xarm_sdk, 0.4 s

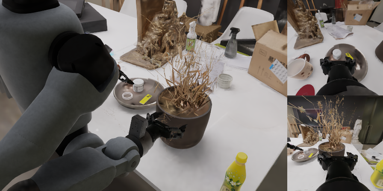R 311 -222 212, 96 14 -22, 15 -99 0, 102. L 482 236 91, 71 -16 -68, -22 -98 0, 91. Camera -234 -636 806, 55 59 -59, 73 -68 0
right.set_servo_cartesian([310.5, -222.2, 212.0, 179.0, -77.1, 9.4])
right.set_gripper_position(850)
left.set_servo_cartesian([482.4, 235.8, 90.7, -179.9, -47.0, -12.7])
left.set_gripper_position(757)

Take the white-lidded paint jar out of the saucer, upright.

left.set_servo_cartesian([507.1, 230.3, 66.4, -179.9, -47.3, -12.6])
left.set_gripper_position(754)
